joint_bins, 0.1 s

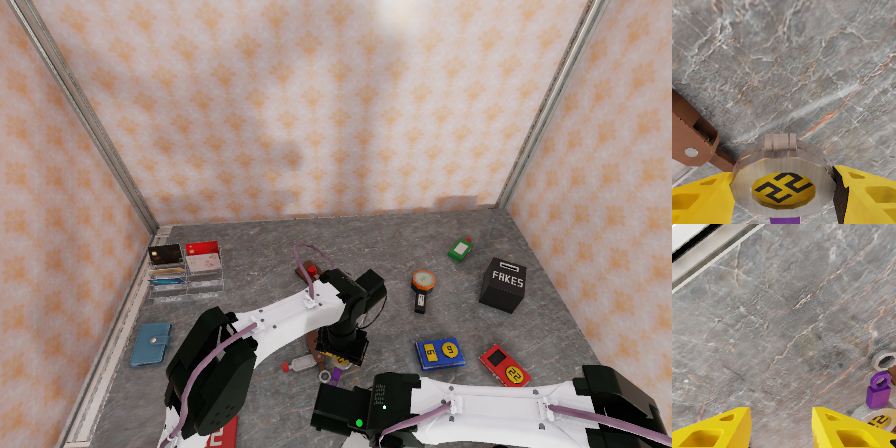R joints 73 86 59 -56 15 -76, 119 -54 95, 27 3 -96, 50 85 16, 30. L joints -47 124 100 -68 3 -25, 254 -17 60, -6 -1 -100, -42 -91 3, 47. Camera -49 8 800, 69 -3 -72, -6 -100 -1

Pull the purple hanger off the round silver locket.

129 144 139 125 131 125 82 123 133 131 125 128 122 100
